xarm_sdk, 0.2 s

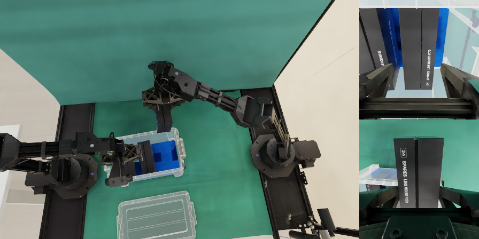R 179 28 268, -2 16 -99, 8 -98 -16, 53. L 19 195 151, 0 1 -100, -9 100 1, 64. Camera -181 -14 985, 39 -3 -92, -10 -100 -1
right.set_servo_cartesian([179.2, 27.6, 268.1, -171.0, 0.3, 4.7])
right.set_gripper_position(655)
left.set_servo_cartesian([19.0, 194.7, 150.7, 179.3, 0.0, -175.0])
left.set_gripper_position(788)

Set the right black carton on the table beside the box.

right.set_servo_cartesian([225.7, 20.6, 258.3, -169.4, 0.1, 4.6])
right.set_gripper_position(516)
left.set_servo_cartesian([18.8, 198.1, 140.1, 178.7, 1.1, -175.1])
left.set_gripper_position(809)
